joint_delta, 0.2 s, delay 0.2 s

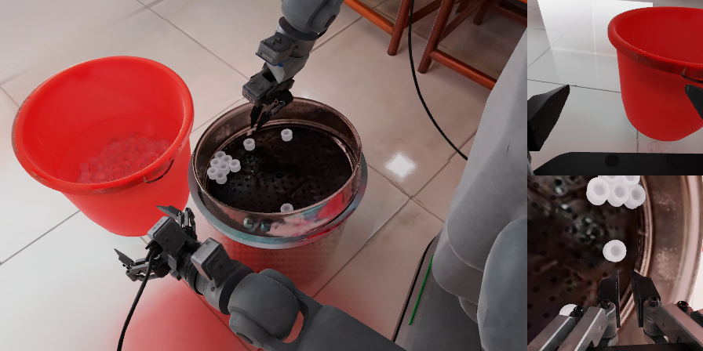R joints -118 -67 47 107 87 -8 -8, 471 -134 328, 24 25 -94, 96 -21 19, 12. L joints 78 -79 -31 -115 -11 25 6, 534 193 363, 94 -18 -29, -17 -98 4, 101. Camera 157 439 1078, 26 -51 -82, -89 -45 0

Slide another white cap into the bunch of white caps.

R462481512480528485514501
